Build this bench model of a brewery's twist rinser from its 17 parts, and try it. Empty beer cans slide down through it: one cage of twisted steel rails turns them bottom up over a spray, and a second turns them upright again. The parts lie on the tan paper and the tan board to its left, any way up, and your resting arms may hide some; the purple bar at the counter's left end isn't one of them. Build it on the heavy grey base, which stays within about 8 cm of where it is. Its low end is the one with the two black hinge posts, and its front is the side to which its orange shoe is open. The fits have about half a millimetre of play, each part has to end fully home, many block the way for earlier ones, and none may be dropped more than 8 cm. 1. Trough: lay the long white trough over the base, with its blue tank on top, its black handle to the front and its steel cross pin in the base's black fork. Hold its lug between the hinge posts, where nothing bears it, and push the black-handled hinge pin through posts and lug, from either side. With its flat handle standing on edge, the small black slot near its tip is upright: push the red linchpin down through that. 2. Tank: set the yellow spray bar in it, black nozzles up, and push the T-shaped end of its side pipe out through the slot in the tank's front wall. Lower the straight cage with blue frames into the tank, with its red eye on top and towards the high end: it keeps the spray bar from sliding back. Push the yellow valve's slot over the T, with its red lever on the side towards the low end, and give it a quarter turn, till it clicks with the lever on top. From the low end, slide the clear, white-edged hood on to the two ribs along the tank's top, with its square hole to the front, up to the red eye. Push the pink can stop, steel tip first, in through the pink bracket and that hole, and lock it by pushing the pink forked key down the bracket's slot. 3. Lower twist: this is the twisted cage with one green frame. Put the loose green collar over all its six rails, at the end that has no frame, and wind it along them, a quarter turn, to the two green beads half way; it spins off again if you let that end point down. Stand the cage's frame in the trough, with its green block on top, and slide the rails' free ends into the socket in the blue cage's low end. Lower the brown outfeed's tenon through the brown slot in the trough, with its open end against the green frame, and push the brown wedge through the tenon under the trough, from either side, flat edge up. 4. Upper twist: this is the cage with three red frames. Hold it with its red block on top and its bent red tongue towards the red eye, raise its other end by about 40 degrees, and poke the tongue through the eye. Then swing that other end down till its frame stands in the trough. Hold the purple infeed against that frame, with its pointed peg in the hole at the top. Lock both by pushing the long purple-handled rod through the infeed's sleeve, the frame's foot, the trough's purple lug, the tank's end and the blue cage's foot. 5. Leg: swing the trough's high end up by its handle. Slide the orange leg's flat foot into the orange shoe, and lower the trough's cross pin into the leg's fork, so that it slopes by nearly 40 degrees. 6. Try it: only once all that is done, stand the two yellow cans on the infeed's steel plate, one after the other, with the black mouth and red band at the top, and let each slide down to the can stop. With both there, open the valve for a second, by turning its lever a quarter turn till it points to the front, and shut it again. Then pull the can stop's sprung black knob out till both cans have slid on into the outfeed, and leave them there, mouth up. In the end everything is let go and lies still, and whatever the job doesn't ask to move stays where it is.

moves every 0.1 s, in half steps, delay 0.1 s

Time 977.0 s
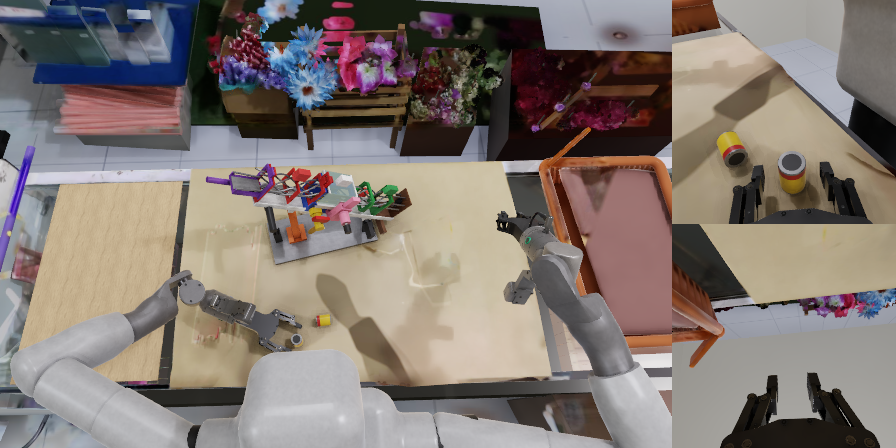C566 R593722356505571570400499508028e615687236 L471774298590527465463501407054e368707274

L508502497
L506502499
hold
hold
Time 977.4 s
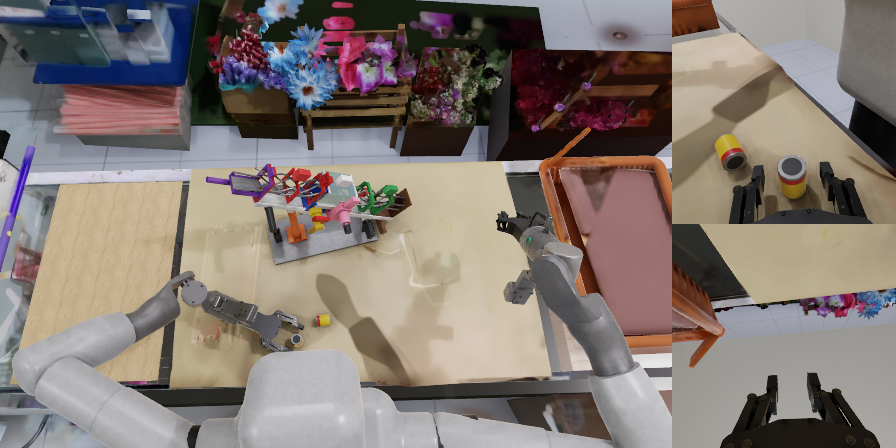C566 R593722356505571570400499508028e615687236 L473774297590527465463501407054e368707275

hold
hold
L500498500500500500460
L500500500500500500460
L500500500500500498460
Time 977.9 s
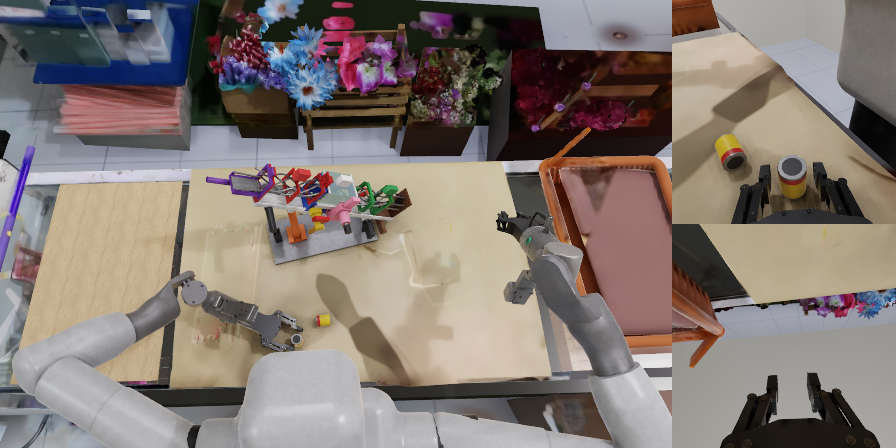C566 R593722356505571570400499508028e615687236 L473774297590527465463501407034e368707275

L500500500500500498475
L500500500500500500475
L500500500500500500475
L500464500
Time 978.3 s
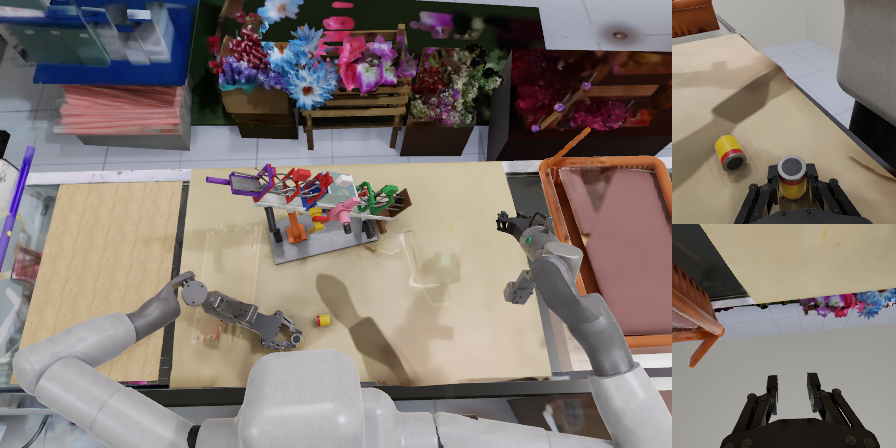C566 R593722356505571570400499508028e615687236 L473774297590526465463501407026e368707274

L498430500
L499410504
L499410504
L500446502
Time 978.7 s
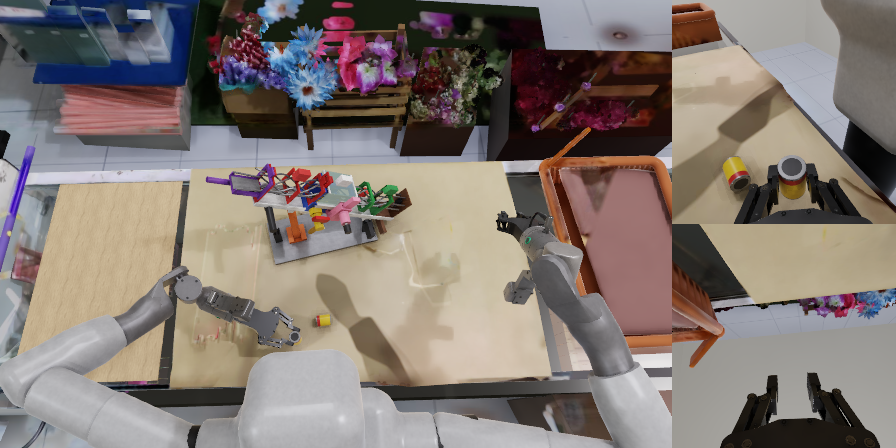C566 R593722356505571570400499508028e615687236 L473761297590526464463500407026e366704270

L500482502
hold
hold
L496494514502498502490e500496500
L486480547507492509490e500486498
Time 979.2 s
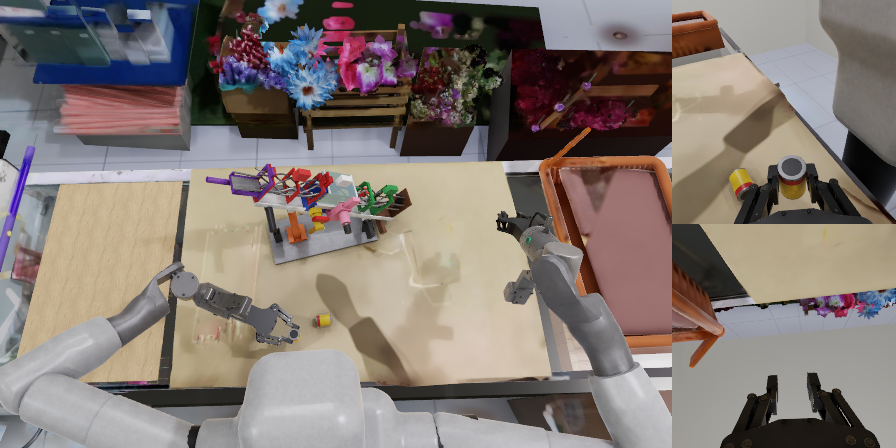C566 R593722356505571570400499508028e615687236 L473757298590526465463501407026e365702267

L470458591512484518490e499476494
L456424623518478520490e498468488
L448386641522470519490e498462484
L440348640524464517490e497458477
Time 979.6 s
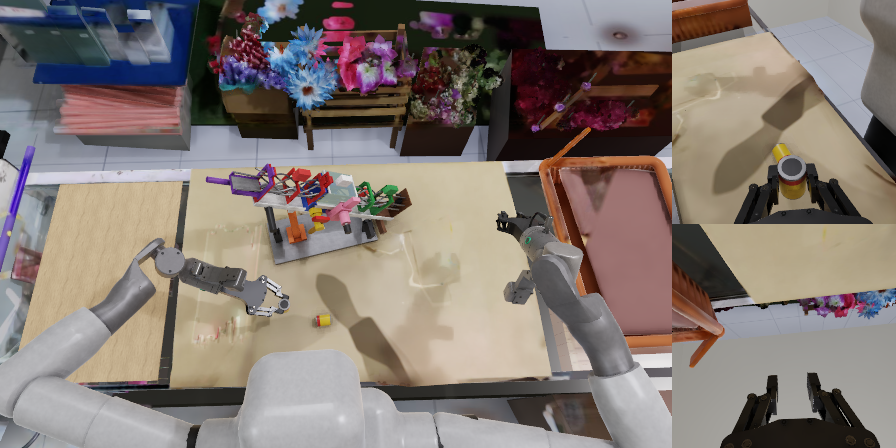C566 R593722356505571570400499508028e615687236 L466746316589540479475504403026e364697265

L434316621523464511490e497460473
L436296591522466505490e498464471
L440296557518468498490e498468469
L450314528515474494490e498474469
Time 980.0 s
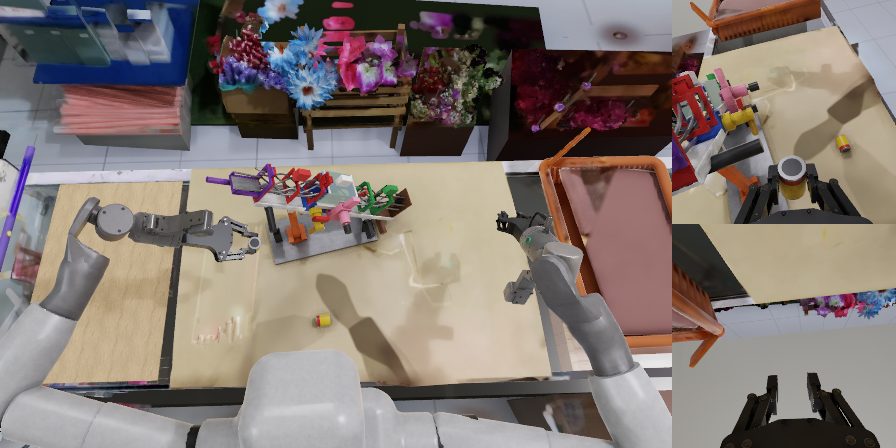C566 R593722356505571570400499508028e615687236 L453710338588548507499515401026e364690260

L461354507513480494490e499482476
L478410499509488495490e498490484
L490462497504496497490e499498494
L498490500
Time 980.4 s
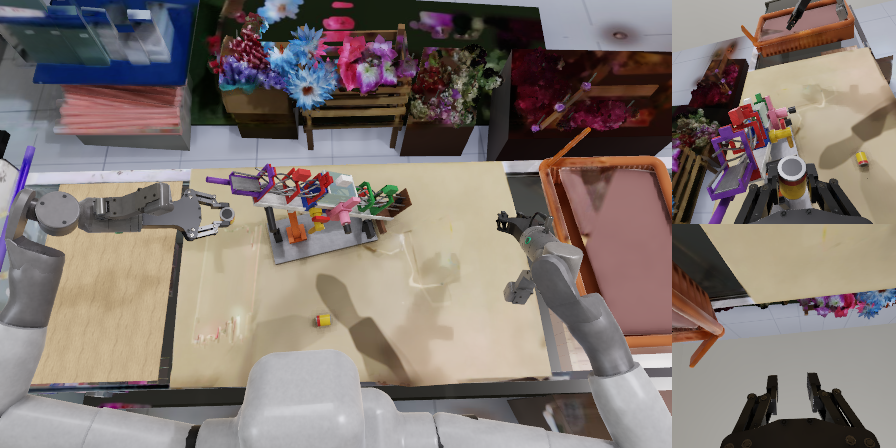C566 R593722356505571570400499508028e615687236 L446686340588544520512521403026e364686256

hold
hold
hold
L507498509498498502490e503492506
L524498531493488507490e514468520
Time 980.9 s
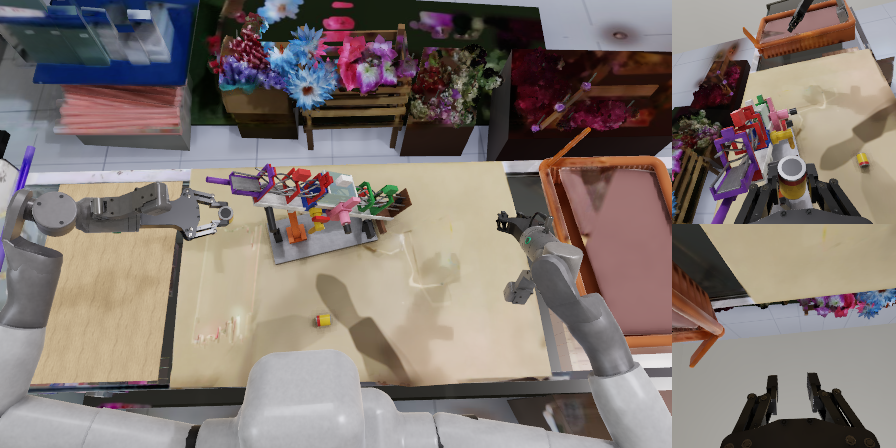C566 R593722356505571570400499508028e615687236 L446685340588544521513521403026e364685257

L541498556488476515490e528440532
L547504571487466527490e545418540
L541512576488458535490e559406540
L527516570491456541490e570404533
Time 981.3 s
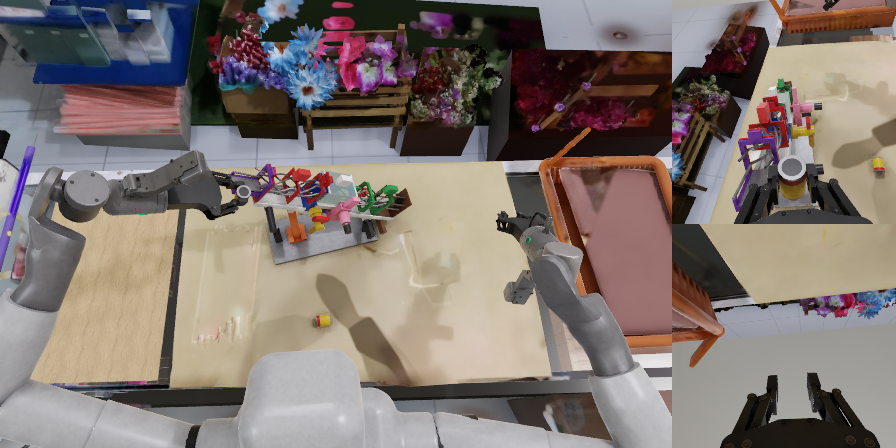C566 R593722356505571570400499508028e615687236 L454685353575557533530515406026e371673263

L507516559495458542490e572414523
L495508542499466536490e563432512
L489504525501478524490e540458503
L495500509501492510490e518482500
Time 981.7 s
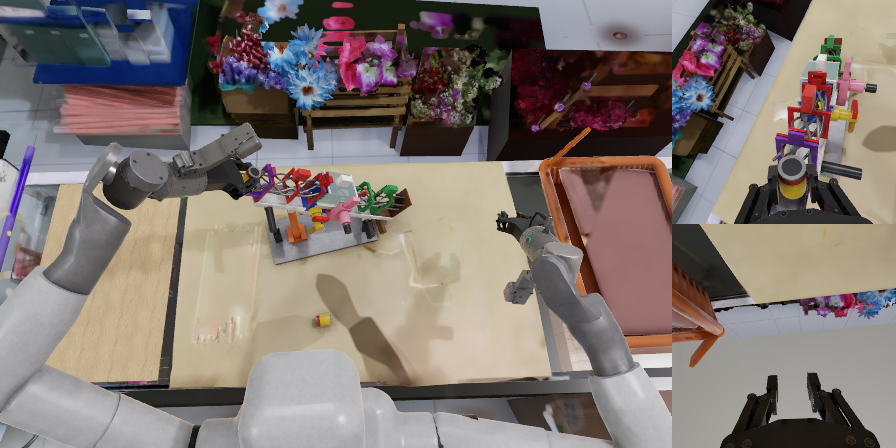C566 R593722356505571570400499508028e615687236 L456688363546575548550523416026e383658267

L496500503
hold
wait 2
L496502501
L496506501
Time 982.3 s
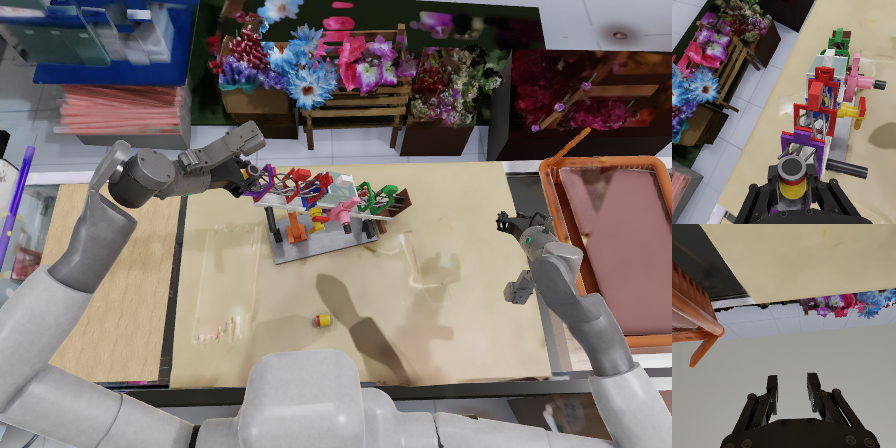C566 R593722356505571570400499508028e615687236 L455688364543576549551524417026e385656267

L496508499
L496510499
L496510499
L496510499
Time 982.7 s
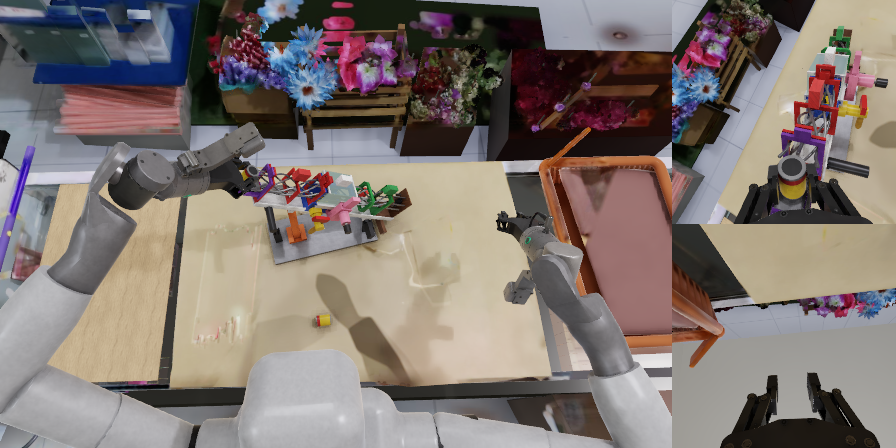C566 R593722356505571570400499508028e615687236 L455689364543576549551524418026e385657267

L498510502
L498510502
L496510499
L496508499e491512505
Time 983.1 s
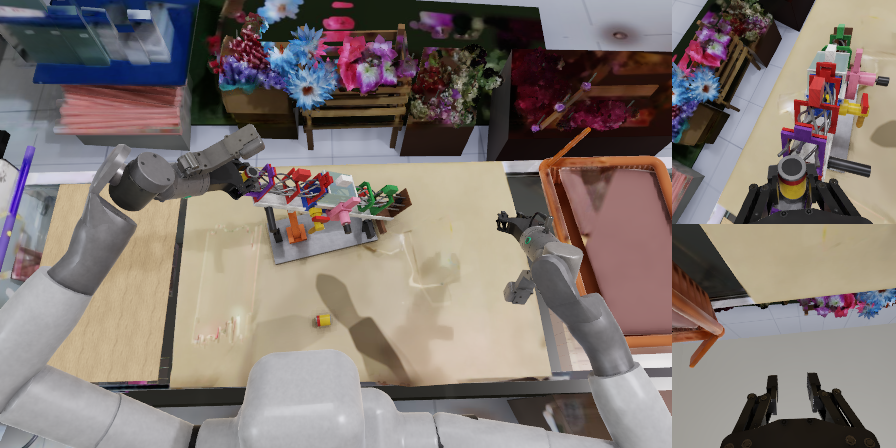C566 R593722356505571570400499508028e615687236 L454691364543576549551524418026e384657267

L496508499e491514507
L498508498
L498508500
L498508500
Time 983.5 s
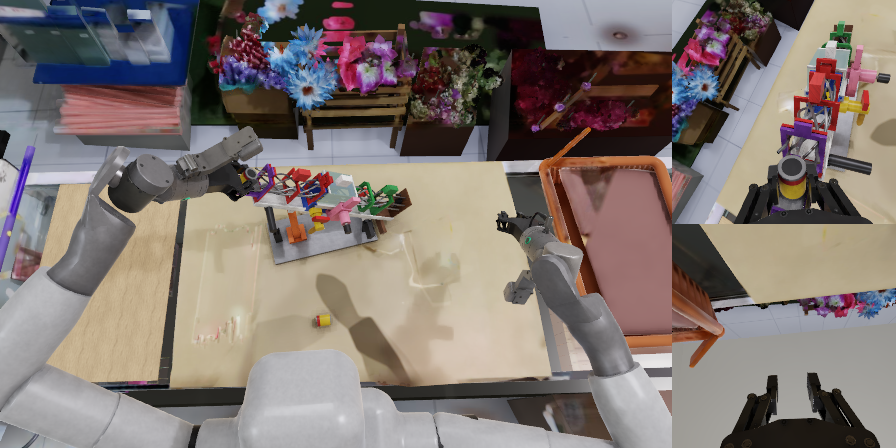C566 R593722356505571570400499508028e615687236 L453692364543576549551524418026e383659268

L498506500
hold
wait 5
L500500500500500500514
L500500500500500500514
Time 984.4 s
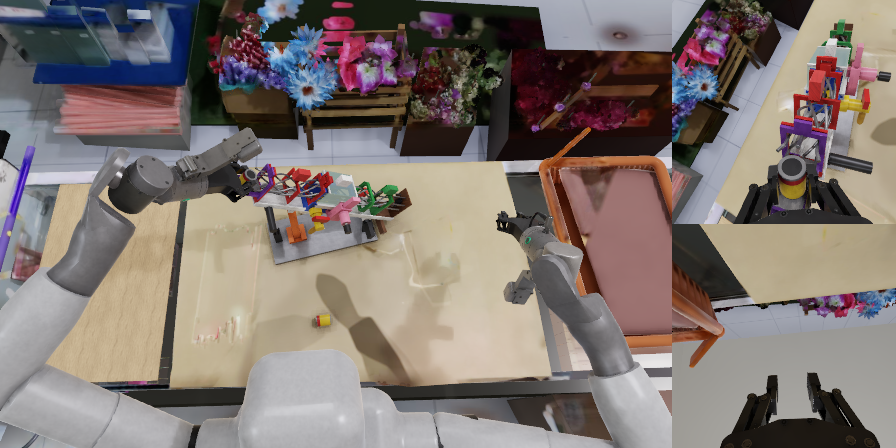C566 R593722356505571570400499508028e615687236 L453693364543576549551524417027e382660268

L500500500500500500512
hold
hold
hold
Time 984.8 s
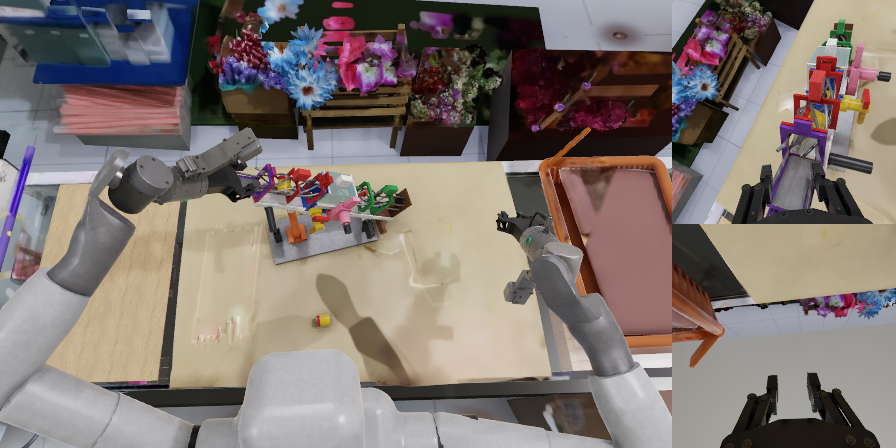C566 R593722356505571570400499508028e615687236 L453693364543576549551524417039e382660267

hold
L482468480
L465436459
L473444474
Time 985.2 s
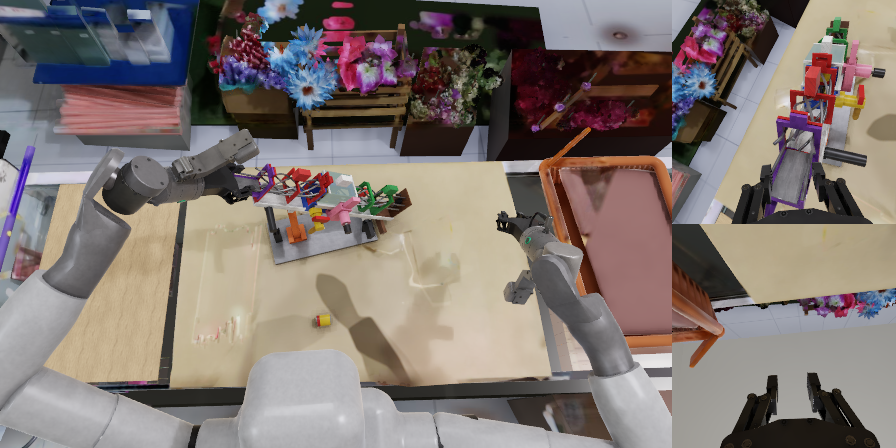C566 R593722356505571570400499508028e615687236 L451690361543576548550523417039e382659266

L491478495
hold
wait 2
L498500500502502502500e498500498
L502504502509506507500e496504498
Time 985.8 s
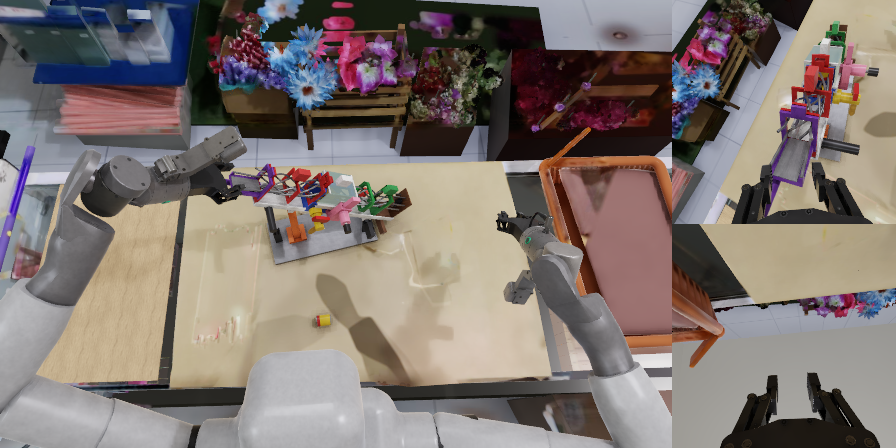C566 R593722356505571570400499508028e615687236 L449685359543576549551525417039e381658263

L505510507517514512500e492508497
L511512507524524519500e488512497
L520516505531530524500e486514496
L531518496535538529500e483518494
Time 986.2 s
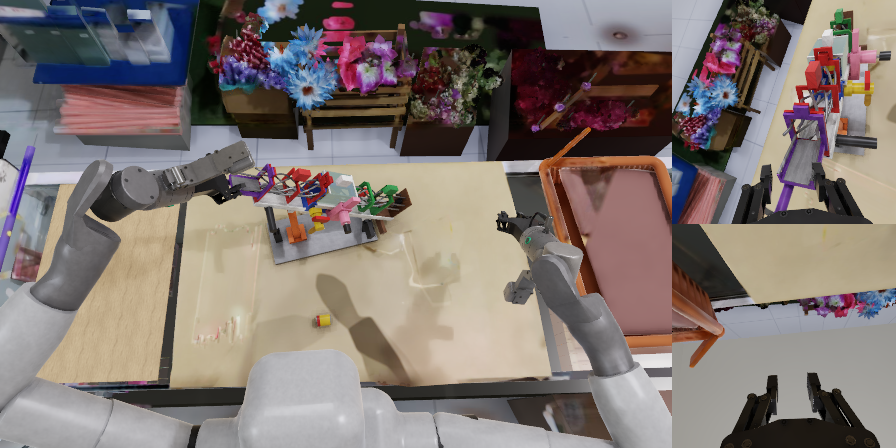C566 R593722356505571570400499508028e615687236 L449686361541573555536543417039e379660262

L538520487538544533500e481520494
L547522478540550535500e481522492
L553528464540556537500e481524492
L556532453538558537500e481524492
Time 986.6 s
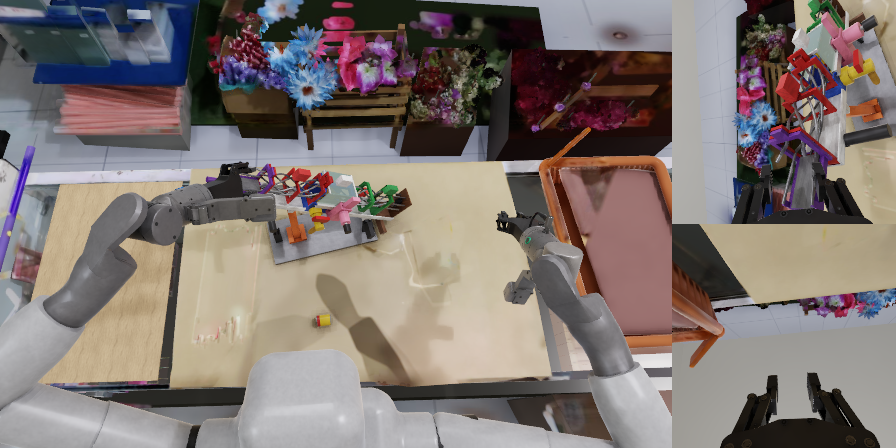C566 R593722356505571570400499508028e615687236 L457690359543566562495570429039e376664261

L558536441535558539500e481524492
L557540435535558539500e483524492
L551544430531556538500e483524492
L541546431528550536500e485522492
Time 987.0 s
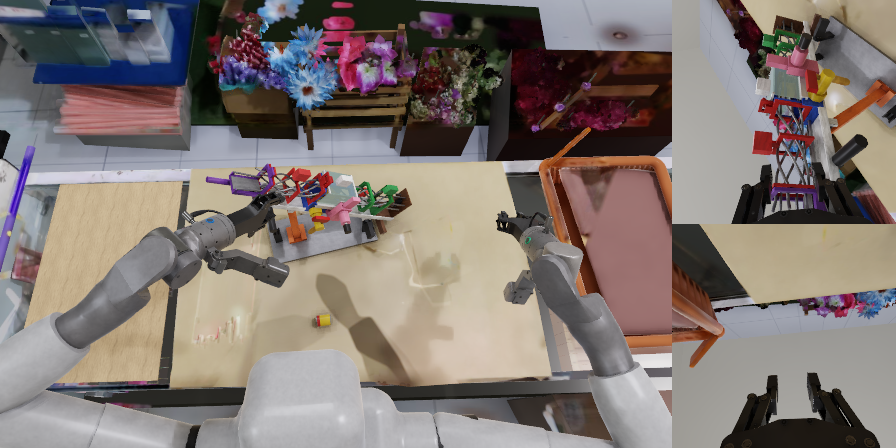C566 R593722356505571570400499508028e615687236 L468697348550562560448577463039e372669259

L533544434522544531500e487518492
L523538442519536527500e489516493
L515528460514526520500e493512495
L509518475507516511500e496508498
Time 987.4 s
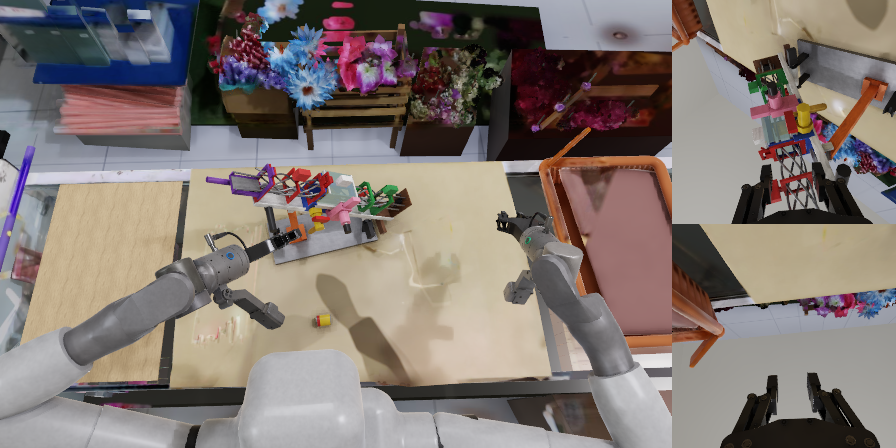C566 R593722356505571570400499508028e615687236 L474706336553564555425566494039e370672258

L503508488502506502500e498504498
L502502496
hold
hold
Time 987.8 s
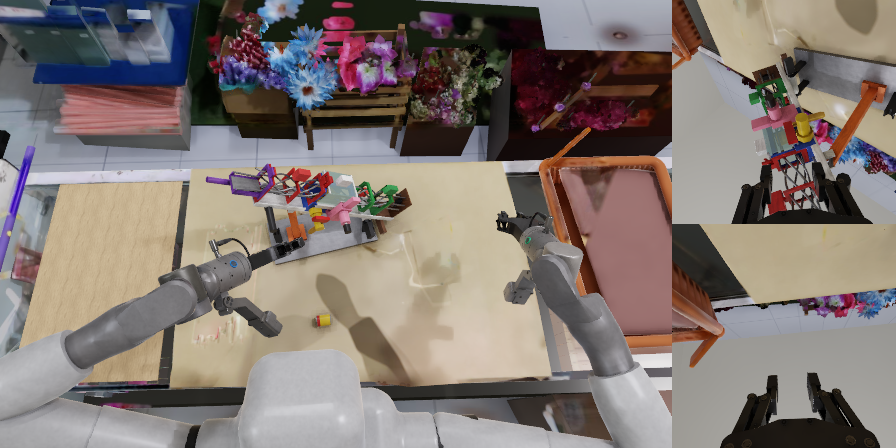C566 R593722356505571570400499508028e615687236 L475707334554565554424564499039e369673257

hold
L502500500502502502500e502498500
L507502505505506505500e505494507
L517506510511512509500e510488513
L527516513514520514500e515484522
L535526512516526518500e521480529
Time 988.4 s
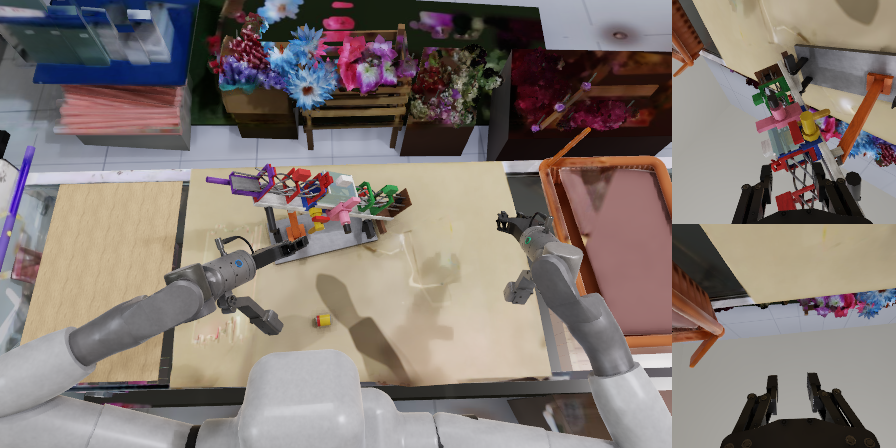C566 R593722356505571570400499508028e615687236 L477707335554564555421560508039e371671259

L541536507518532520500e526478534
L548548500517538524500e531476540
L549562492515542528500e536476547
L549574482512548530500e540478549
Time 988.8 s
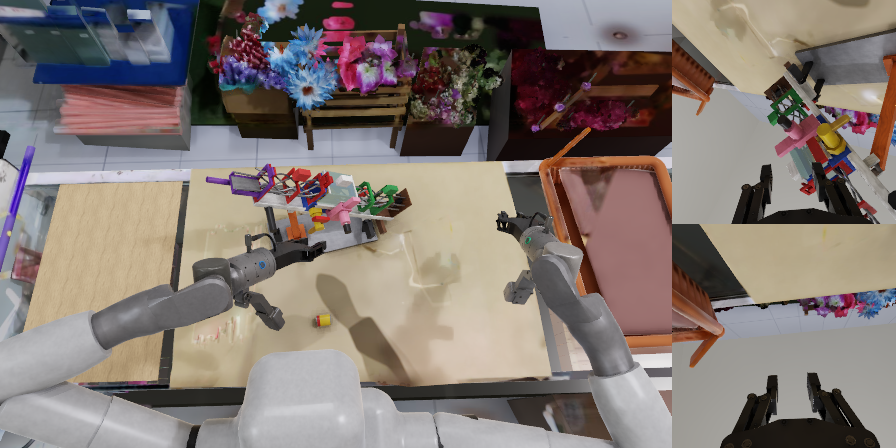C566 R593722356505571570400499508028e615687236 L487715336557565550418543537039e377666266

L544588469510552534500e544482552
L537600460507552537500e549486557
L526608451503554539500e553490557
L513612445499554538500e553494555
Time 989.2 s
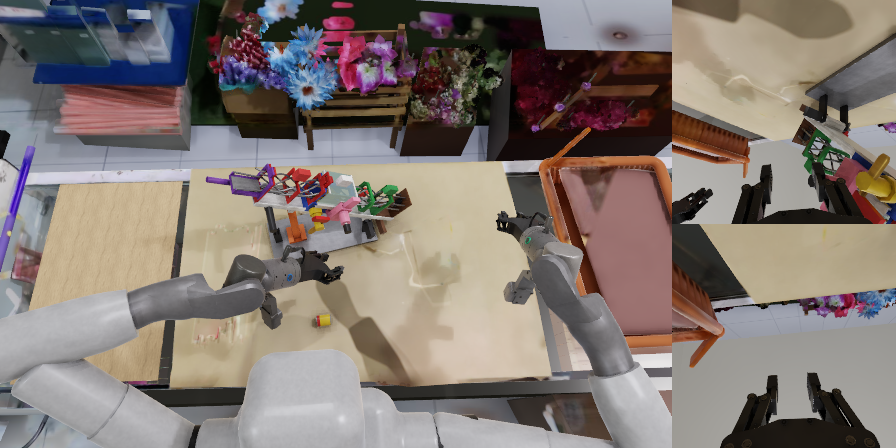C566 R593722356505571570400499508028e615687236 L495733330555576534431519570039e386663277

L497612445497552540500e554498553
L485608444495550540500e554502551
L476600449493544537500e552506547
L468590454493540537500e549508543
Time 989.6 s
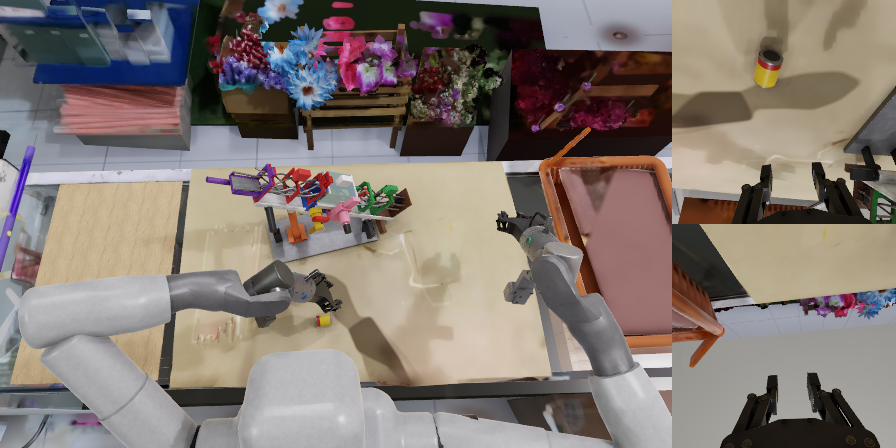C566 R593722356505571570400499508028e615687236 L494755319540590514460503592039e397662287

L465576461496536534500e546510536
L468562470496528528500e539510529
L471548476495522524500e531510524
L478534483496516518500e524508517
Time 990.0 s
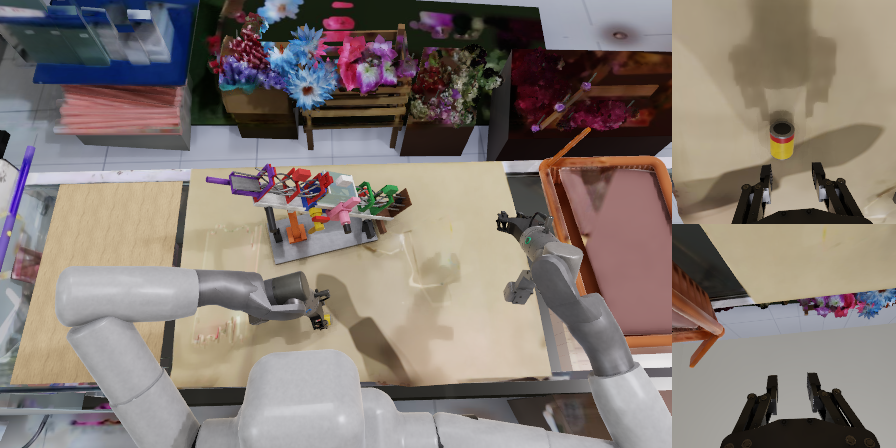C566 R593722356505571570400499508028e615687236 L487769311520598504483499599039e405663294

L487520492499508510500e513506510
L494508497e503502504
hold
hold
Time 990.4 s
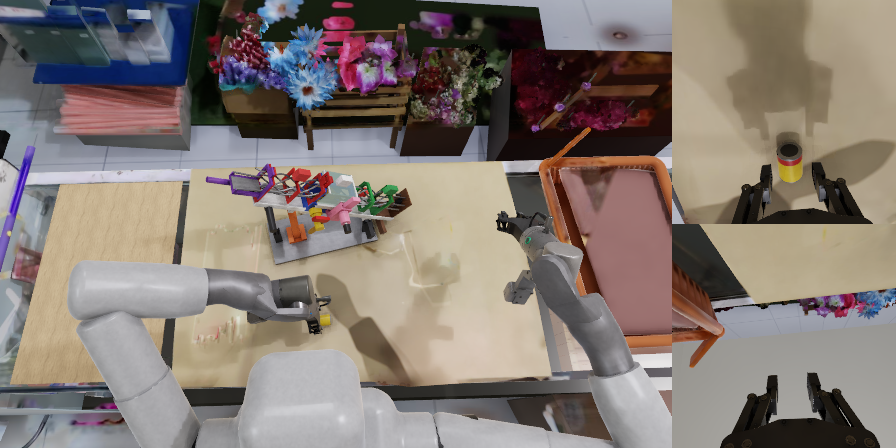C566 R593722356505571570400499508028e615687236 L485772310514599502489499599039e408664296

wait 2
L500506500498500500516
L502510500498500500516
L502510498498500502509
L500506498e516486498
